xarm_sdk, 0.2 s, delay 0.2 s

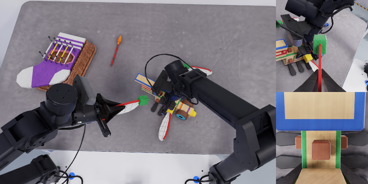R 296 -123 39, 12 22 -97, 88 -47 0, 31. L 180 39 260, 32 -84 -44, -83 -48 30, 3. Camera -12 -14 824, 39 1 -92, 3 -100 0
right.set_servo_cartesian([295.8, -123.3, 39.4, -179.9, -14.5, 62.1])
right.set_gripper_position(300)
left.set_servo_cartesian([180.4, 39.0, 259.9, 146.0, -57.9, -30.4])
left.set_gripper_position(27)

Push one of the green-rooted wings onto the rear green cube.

right.set_servo_cartesian([297.7, -122.3, 45.9, -180.4, -14.8, 62.0])
right.set_gripper_position(152)
left.set_gripper_position(0)
